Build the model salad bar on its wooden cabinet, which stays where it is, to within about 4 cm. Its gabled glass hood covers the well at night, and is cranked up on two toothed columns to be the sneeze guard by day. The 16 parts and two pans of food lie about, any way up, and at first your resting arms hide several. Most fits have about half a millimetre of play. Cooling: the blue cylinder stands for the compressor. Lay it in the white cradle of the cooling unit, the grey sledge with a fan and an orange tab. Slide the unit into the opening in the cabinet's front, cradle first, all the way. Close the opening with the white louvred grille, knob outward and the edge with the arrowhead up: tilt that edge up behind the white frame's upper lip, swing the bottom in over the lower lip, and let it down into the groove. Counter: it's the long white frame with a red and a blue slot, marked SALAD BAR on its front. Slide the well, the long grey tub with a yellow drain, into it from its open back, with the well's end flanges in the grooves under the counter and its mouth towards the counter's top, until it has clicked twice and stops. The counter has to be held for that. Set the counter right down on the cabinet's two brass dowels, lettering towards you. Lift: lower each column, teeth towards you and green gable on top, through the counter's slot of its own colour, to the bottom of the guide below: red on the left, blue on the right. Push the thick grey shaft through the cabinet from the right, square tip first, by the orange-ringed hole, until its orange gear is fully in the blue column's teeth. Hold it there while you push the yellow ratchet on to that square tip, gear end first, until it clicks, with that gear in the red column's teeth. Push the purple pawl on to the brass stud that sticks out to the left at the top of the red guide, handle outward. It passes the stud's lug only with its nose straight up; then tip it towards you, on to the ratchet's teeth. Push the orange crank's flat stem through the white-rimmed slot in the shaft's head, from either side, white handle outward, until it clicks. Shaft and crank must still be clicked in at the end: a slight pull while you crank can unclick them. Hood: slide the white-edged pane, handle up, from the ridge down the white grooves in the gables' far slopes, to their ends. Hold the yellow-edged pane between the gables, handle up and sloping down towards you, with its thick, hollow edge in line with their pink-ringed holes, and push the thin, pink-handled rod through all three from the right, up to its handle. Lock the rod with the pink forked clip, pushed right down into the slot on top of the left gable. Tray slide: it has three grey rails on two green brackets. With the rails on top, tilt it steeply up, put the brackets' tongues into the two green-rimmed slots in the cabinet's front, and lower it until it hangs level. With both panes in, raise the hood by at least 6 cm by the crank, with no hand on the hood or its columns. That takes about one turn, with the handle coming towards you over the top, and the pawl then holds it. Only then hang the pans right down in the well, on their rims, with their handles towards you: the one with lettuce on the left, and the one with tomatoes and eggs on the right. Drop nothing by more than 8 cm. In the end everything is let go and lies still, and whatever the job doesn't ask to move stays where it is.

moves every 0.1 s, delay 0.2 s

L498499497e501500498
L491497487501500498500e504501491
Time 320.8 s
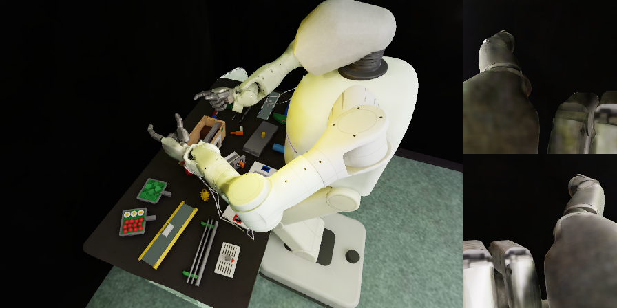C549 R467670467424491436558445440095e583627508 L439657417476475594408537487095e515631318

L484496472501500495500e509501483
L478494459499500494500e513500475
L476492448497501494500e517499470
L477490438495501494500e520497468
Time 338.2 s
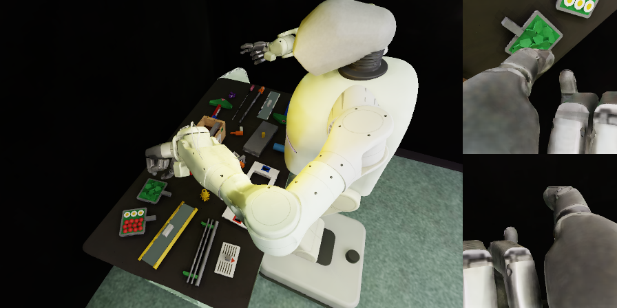C549 R513650546400504494500422438048e635603516 L442671374469592477410480539017e521615301

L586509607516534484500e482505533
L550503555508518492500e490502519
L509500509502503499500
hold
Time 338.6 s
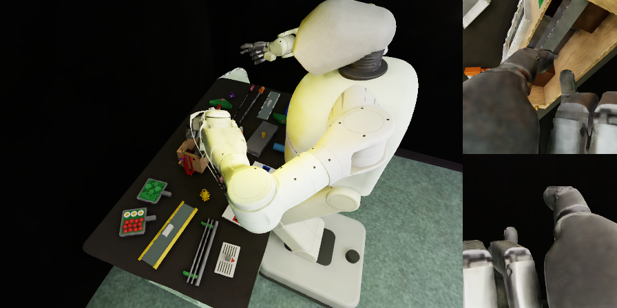C549 R513650546400504494500422438048e635603516 L471676416486599508431484570017e513617312

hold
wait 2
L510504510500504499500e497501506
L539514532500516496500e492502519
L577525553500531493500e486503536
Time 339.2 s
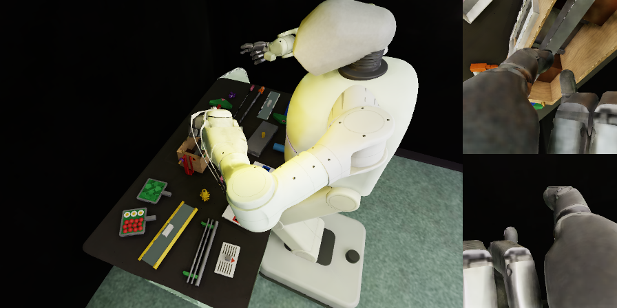C549 R513650546400504494500422438048e635603516 L473676418487599510432484572017e512617315

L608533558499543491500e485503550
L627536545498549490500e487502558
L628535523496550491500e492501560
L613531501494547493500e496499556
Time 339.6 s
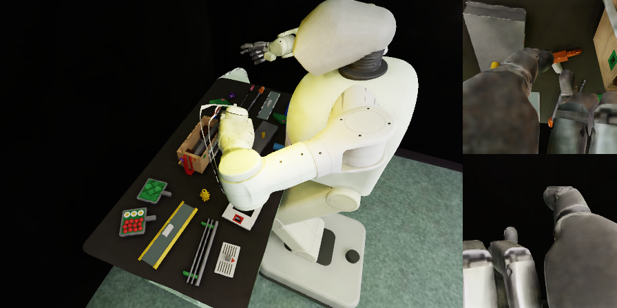C549 R513650546400504494500422438048e635603516 L509688438504599511475490596017e508618330

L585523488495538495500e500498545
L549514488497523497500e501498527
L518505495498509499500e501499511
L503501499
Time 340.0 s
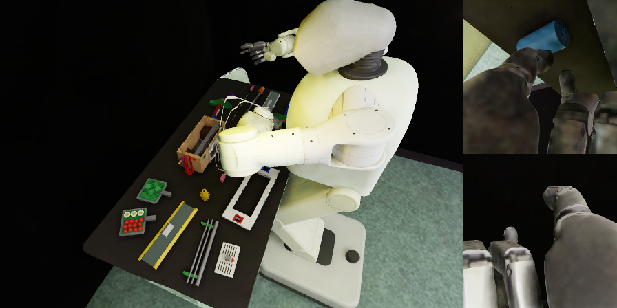C549 R513650546400504494500422438048e635603516 L552700438517599498534496594017e506618350

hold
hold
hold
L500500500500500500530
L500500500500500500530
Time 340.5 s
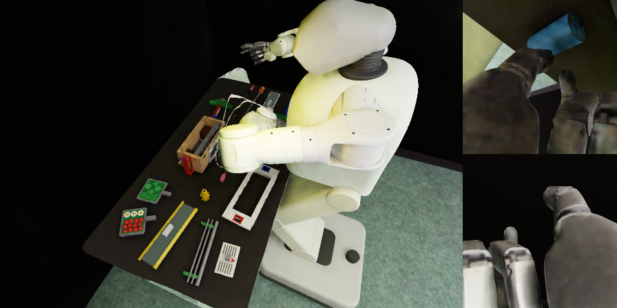C549 R513650546400504494500422438048e635603516 L554701438517598496539497592017e506618352

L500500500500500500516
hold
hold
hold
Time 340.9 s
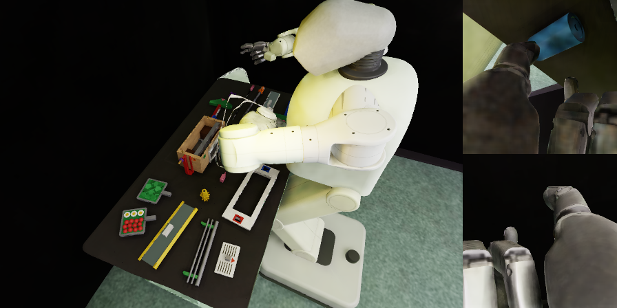C549 R513650546400504494500422438048e635603516 L554701438517598496539497592046e506618352

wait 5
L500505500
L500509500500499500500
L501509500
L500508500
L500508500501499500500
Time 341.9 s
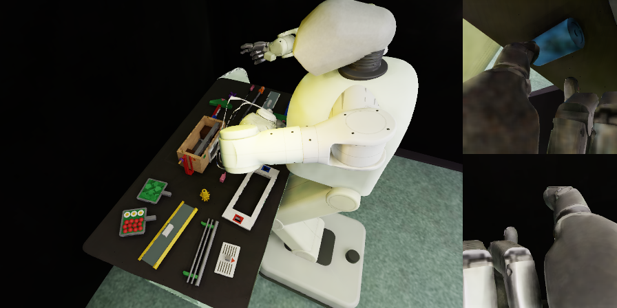C549 R513650546400504494500422438048e635603516 L554703438517598496538497593046e506619353

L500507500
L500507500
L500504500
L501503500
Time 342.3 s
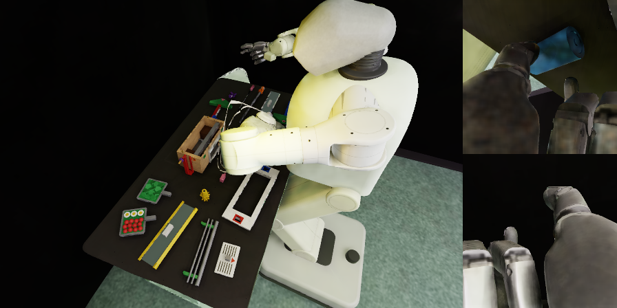C549 R513650546400504494500422438048e635603516 L554706438517598497537497593046e507621353

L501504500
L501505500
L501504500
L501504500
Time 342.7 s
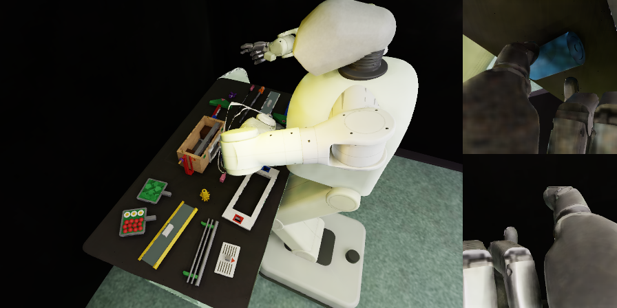C549 R513650546400504494500422438048e635603516 L554708437517598497537497593046e507622353

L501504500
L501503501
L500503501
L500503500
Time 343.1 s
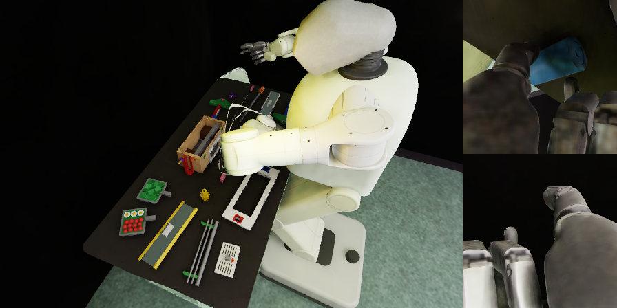C549 R513650546400504494500422438048e635603516 L555710437517598497537497593046e507623353

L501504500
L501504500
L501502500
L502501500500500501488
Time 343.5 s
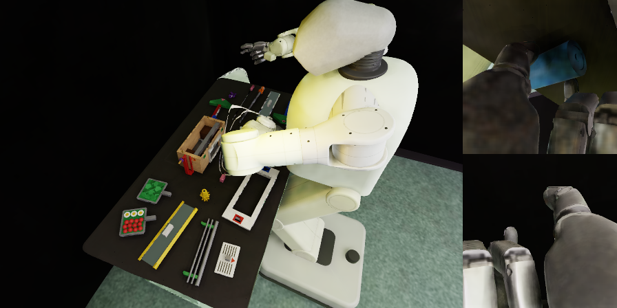C549 R513650546400504494500422438048e635603516 L555711437517598497537497593046e508624354

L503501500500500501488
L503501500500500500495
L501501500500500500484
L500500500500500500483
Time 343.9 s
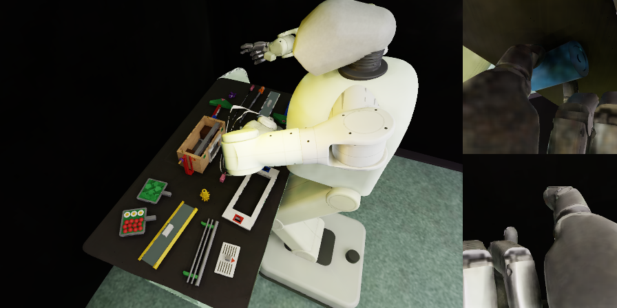C549 R513650546400504494500422438048e635603516 L556712437516599497537497593035e508624354

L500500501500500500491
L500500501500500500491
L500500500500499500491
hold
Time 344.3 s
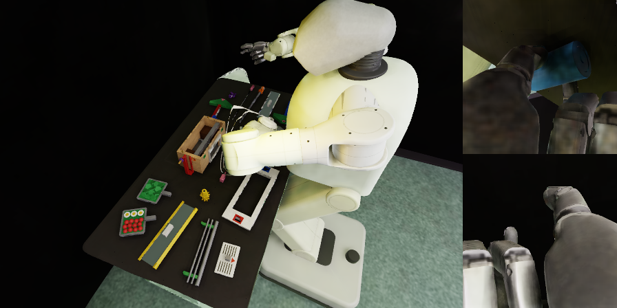C549 R513650546400504494500422438048e635603516 L556712437517599496537497593030e508624354

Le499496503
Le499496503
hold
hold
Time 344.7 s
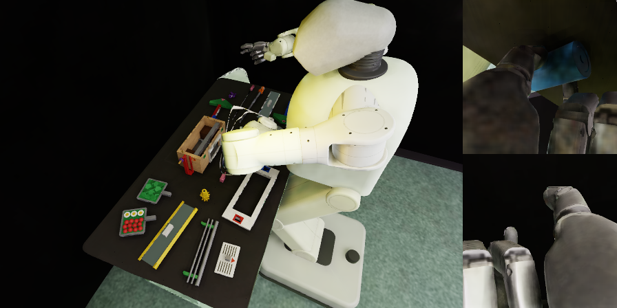C549 R513650546400504494500422438048e635603516 L556712437517599497536497593030e508624355

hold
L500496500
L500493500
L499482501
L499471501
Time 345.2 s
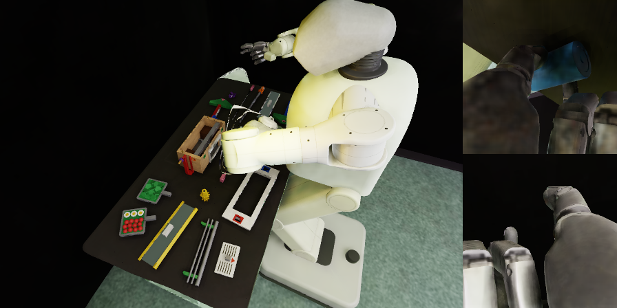C549 R513650546400504494500422438048e635603516 L556711437517599496537497593030e507622354

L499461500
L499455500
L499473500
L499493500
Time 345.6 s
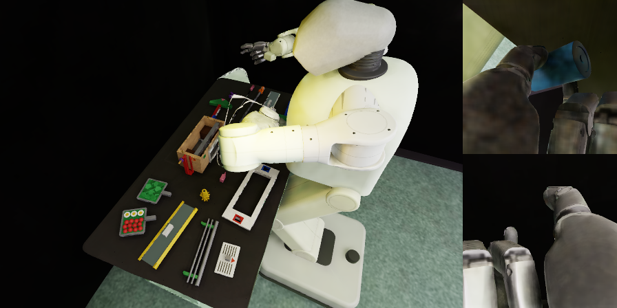C549 R513650546400504494500422438048e635603516 L556697437517599496536497593030e506617352

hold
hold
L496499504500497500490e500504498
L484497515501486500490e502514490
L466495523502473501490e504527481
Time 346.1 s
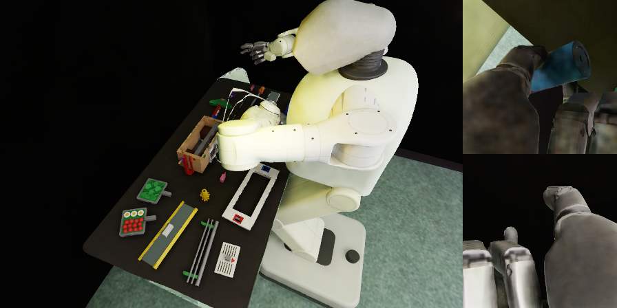C549 R513650546400504494500422438048e635603516 L556693438516599497536497593030e505615350

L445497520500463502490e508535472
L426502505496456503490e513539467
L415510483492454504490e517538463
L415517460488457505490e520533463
